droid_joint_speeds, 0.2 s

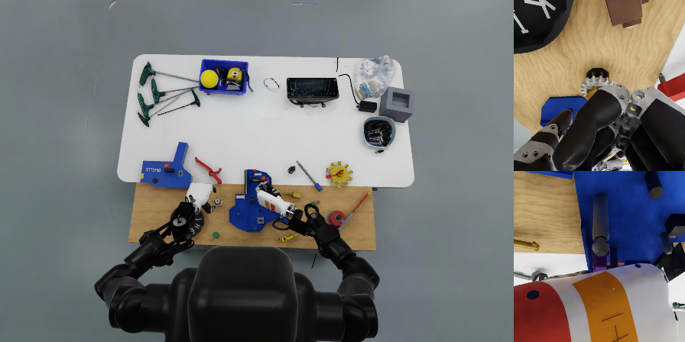R joints 19 -8 40 60 129 -29 -6, 407 -60 35, 64 5 -77, -7 100 0, 13, tips -40 132 182, -44 169 202, -46 125 145, -65 132 133, -87 137 128. L joints -7 17 -47 -98 123 -17 39, 344 140 62, 1 -49 -87, 100 1 0, 50, tips 35 97 196, 38 179 208, 41 119 149, 61 124 139, 84 127 136. Camera 79 -25 1306, 29 1 -96, 4 -100 0

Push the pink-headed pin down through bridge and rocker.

[0.00, 0.01, 0.00, 0.00, -0.01, 0.02, -0.01, 0.71, 0.000, 0.000, 0.000, 0.000, 0.000, 0.000, 0.000, 0.000, 0.000, 0.000, 0.000, 0.000, 0.000, 0.000, 0.000, 0.00, 0.00, 0.00, 0.00, 0.00, 0.00, 0.00, 0.43, 0.000, 0.000, 0.000, 0.000, 0.000, 0.000, 0.000, 0.000, 0.000, 0.000, 0.000, 0.000, 0.000, 0.000, 0.000]
